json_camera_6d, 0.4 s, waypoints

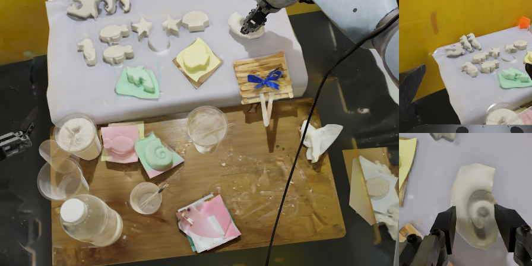R 115 -258 967, -27 15 95, 53 -80 28, 41. L -332 -59 704, 25 -78 57, 96 25 -8, 101. Camera 910, -1 -34 -94
{"right": {"position": [0.115, -0.258, 0.967], "rotation": [-0.800, -0.585, -0.135, 0.535, -0.797, 0.282], "gripper": 0.041}, "left": {"position": [-0.332, -0.059, 0.704], "rotation": [0.079, -0.568, -0.819, 0.964, 0.251, -0.082], "gripper": 0.101}}

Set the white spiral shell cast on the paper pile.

{"right": {"position": [0.114, -0.271, 0.939], "rotation": [-0.797, -0.583, -0.158, 0.534, -0.802, 0.267], "gripper": 0.020}, "left": {"position": [-0.332, -0.059, 0.704], "rotation": [0.079, -0.568, -0.819, 0.964, 0.251, -0.082], "gripper": 0.101}}
